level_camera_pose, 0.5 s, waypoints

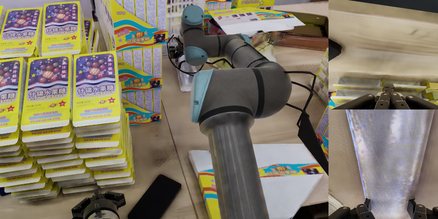R 86 737 1120, -4 88 47, -100 0 -9, 60. L -175 707 444, -27 56 78, -94 0 -33, 0. Camera 752, 0 68 74, 100 0 0
R521684530496588547400500491060 L456677361473556578406500467000

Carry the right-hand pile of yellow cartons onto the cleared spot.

R521684530496588547400500491020 L456679363470555578407500464000
